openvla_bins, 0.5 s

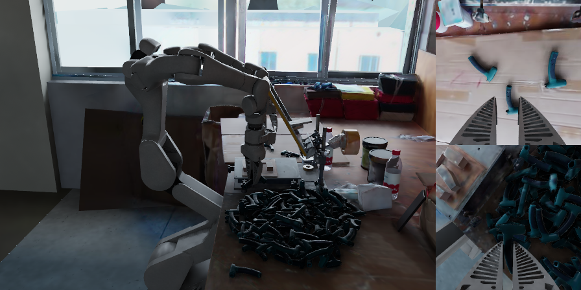R 142 140 1677, 1 87 49, 58 40 -71, 17. L 287 -71 2293, 20 87 45, -98 19 7, 44. Base. Camera 809, 0 -94 -34

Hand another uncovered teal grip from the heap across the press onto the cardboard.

140 107 148 163 120 102 2 108 141 83 80 137 134 96 128 128 128
